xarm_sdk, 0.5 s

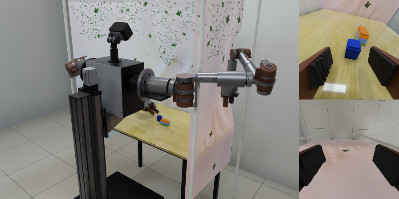R 348 -520 333, -2 -2 -100, -100 -2 2, 72. L 480 126 56, 0 -91 -41, -98 -8 17, 54. Camera -1036 -1082 874, 72 60 -34, 64 -77 0
right.set_servo_cartesian([348.4, -519.8, 332.8, 178.8, -1.3, -89.0])
right.set_gripper_position(850)
left.set_servo_cartesian([479.8, 126.3, 55.5, 157.7, -63.9, -65.2])
left.set_gripper_position(643)

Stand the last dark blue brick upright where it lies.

right.set_gripper_position(841)
left.set_servo_cartesian([545.5, 192.9, 64.3, 169.4, -41.5, -50.3])
left.set_gripper_position(639)
